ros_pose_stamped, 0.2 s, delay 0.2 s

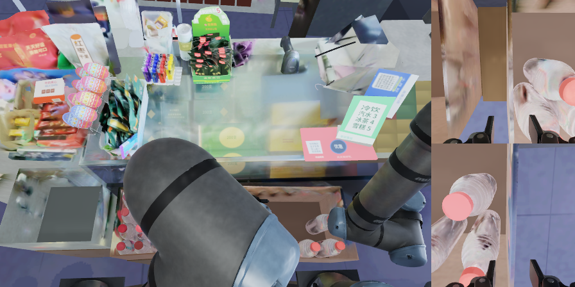R 189 -515 -193, -17 0 -98, -2 -100 0, 40. L 203 -118 -193, 0 0 -100, -2 -100 0, 40. Camera 79 -2 766, 45 -3 -89, -3 -100 1
right_pose: {position: {x: 0.1889, y: -0.5149, z: -0.1926}, orientation: {x: -0.996, y: 0.009, z: 0.087, w: 0.001}}
right_gripper: {position: 0.0398}
left_pose: {position: {x: 0.2032, y: -0.1181, z: -0.1925}, orientation: {x: -1.000, y: 0.009, z: -0.001, w: 0.002}}
left_gripper: {position: 0.0401}

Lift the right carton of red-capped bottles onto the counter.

right_pose: {position: {x: 0.1879, y: -0.5151, z: -0.2394}, orientation: {x: -0.996, y: 0.014, z: 0.087, w: 0.001}}
right_gripper: {position: 0.0164}
left_pose: {position: {x: 0.2034, y: -0.1183, z: -0.2389}, orientation: {x: -1.000, y: 0.009, z: 0.000, w: 0.002}}
left_gripper: {position: 0.0163}
